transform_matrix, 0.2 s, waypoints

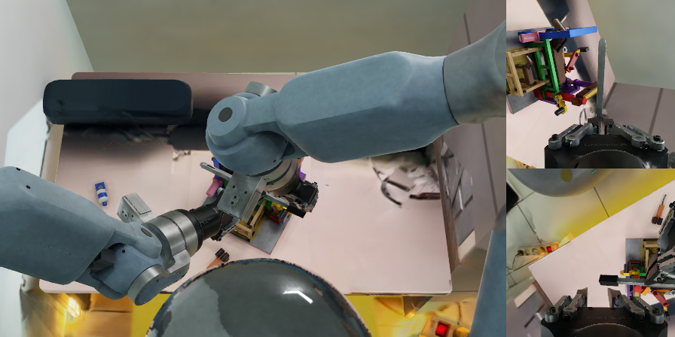R 389 -115 260, 6 -30 -95, 61 76 -20, 29. L 427 -53 225, 48 -68 -55, 38 -40 83, 8. Camera 5 8 1215, 43 -5 -90, -11 -99 0
right matrix: -0.786 0.615 0.059 0.389 0.573 0.762 -0.303 -0.115 -0.231 -0.204 -0.951 0.260; gripper: 0.029
left matrix: 0.791 0.377 0.482 0.427 0.608 -0.402 -0.685 -0.053 -0.065 0.835 -0.547 0.225; gripper: 0.008

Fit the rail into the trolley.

right matrix: -0.683 0.730 -0.016 0.395 0.698 0.646 -0.308 -0.118 -0.214 -0.222 -0.951 0.256; gripper: 0.030
left matrix: 0.762 0.362 0.537 0.421 0.641 -0.305 -0.704 -0.052 -0.091 0.881 -0.465 0.214; gripper: 0.000
